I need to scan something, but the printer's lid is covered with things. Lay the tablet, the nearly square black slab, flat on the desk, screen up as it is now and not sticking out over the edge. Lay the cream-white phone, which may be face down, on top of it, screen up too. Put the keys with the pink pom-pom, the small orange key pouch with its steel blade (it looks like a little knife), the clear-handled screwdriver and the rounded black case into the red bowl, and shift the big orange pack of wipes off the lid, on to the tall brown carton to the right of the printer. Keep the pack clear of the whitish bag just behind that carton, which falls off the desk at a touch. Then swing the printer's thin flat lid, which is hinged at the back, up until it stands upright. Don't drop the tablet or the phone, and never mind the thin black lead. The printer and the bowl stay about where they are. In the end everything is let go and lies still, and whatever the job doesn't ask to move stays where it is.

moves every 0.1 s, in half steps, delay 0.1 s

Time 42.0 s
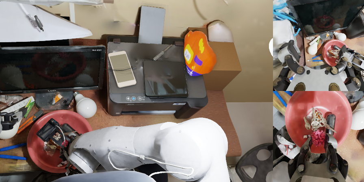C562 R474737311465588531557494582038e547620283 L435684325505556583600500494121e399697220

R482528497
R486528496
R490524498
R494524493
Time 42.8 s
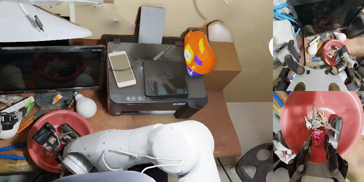C562 R471745311464588532558494582038e546630286 L435684325505556583600500494121e399697220

R496516494
R496514494
R498508495498498499465
R499502497498498499466e507510503
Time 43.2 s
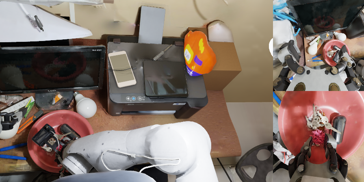C562 R470747310464588531557494582035e546632286 L435684325505556583600500494121e399697220

R499502497500498500466e509508504
R497500497
R497500497
R497500497
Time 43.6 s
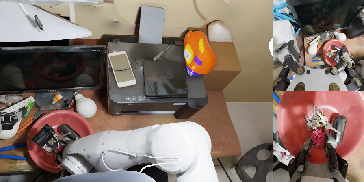C562 R471747310464588531557494582034e546633287 L435684325505556583600500494121e399697220

R497500497
R497498497
R497498497
R497498497
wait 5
R500500500500500500518
R500500500500500500518
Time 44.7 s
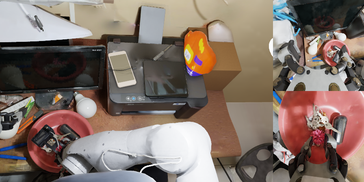C562 R470747310464588531557494582035e546633287 L435684325505556583600500494121e399697220

R500500500500500500516
hold
hold
hold
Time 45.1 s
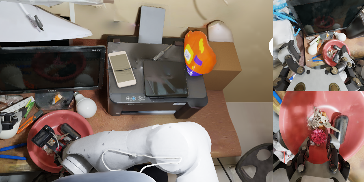C562 R470747310464588531557495582051e548630286 L435684325505556583600500494121e399697220

hold
R513456501
R526414500500504500500
R542396524503512503500
R556406541506518502500e581446493
R567414552506524502500e584458492
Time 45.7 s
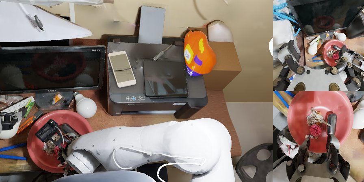C562 R479731312467588533562494578051e557621285 L435684325505556583600500494121e399697220

R564416553505526504500
R567416558507530503487
R564416559507530503487
R565416558507530505483e566472478
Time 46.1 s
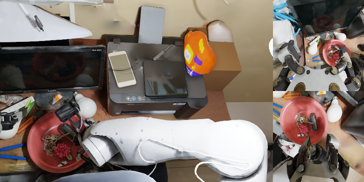C562 R492715322473587542577493564040e571613282 L435684325505556583600500494121e399697220

R566416560509530504490e562478476
R557434555507526505485
R549450549505522504490
R546460545504522502494
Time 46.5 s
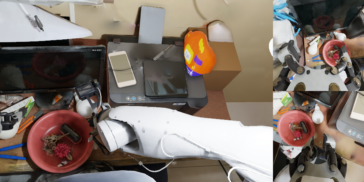C562 R503702333479584550587493549023e580609278 L435684325505556583600500494121e399697220

R550470551504522502495
R553476555506520502500
R554480553504520500500
R553486555504520500500
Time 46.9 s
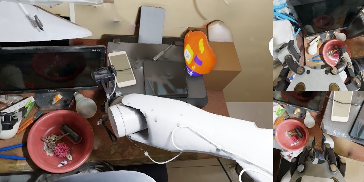C562 R513697342485583554593493536018e584609276 L435684325505556583600500494121e399697220

R554490557504520502500
R556496558504520502500
R535500534502514501500e496496498
R535502534502514501494e496496500
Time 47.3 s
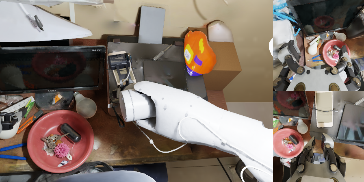C562 R522696352491581557597494524018e586609276 L435684325505556583600500494121e399697220

R543498546504514500494
R554498557504518500500
R536504537502512501500
R536502537502512501500
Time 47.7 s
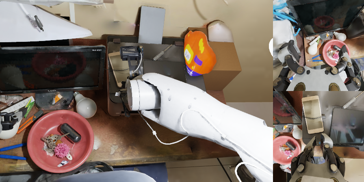C562 R529696361496580560599494514013e586610277 L435684325505556583600500494121e399697220

R545502547502516501500
R555502556502520501500
R535504534502512501500
R534504534502512501500
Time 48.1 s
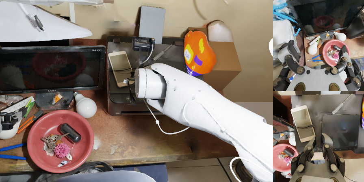C562 R537696369501579561600495504013e585613278 L435684325505556583600500494121e399697220

R543502546502516501500
R554502557503518499500
R533504536503510499500
R534504534502512501495
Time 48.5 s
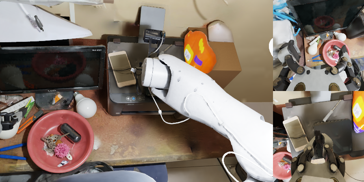C562 R545696378507578562600496494013e584616281 L435684325505556583600500494121e399697220

R543502546502516501495
R555500556504518502500
R534502534502512501500
R534504534503512499500
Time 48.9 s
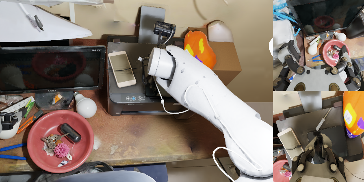C562 R553695387512577562599497484005e582620283 L435684325505556583600500494121e399697220

R542504546503516499500
R548504551502516501500
R533502536502510501500
R521512526503510499495
